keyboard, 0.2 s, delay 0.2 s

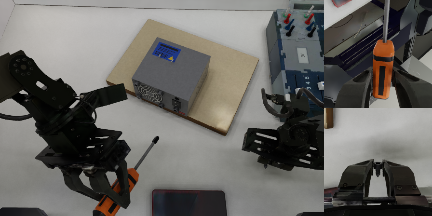R 213 611 172, -4 100 6, 96 6 -29, 13. L -84 406 64, 44 73 -52, 77 -61 -20, 24. Camera 677, -3 89 45, 100 4 0

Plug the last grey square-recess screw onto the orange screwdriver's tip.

R> a21 r11 w4 i1 q4 j3 x13 L> x24
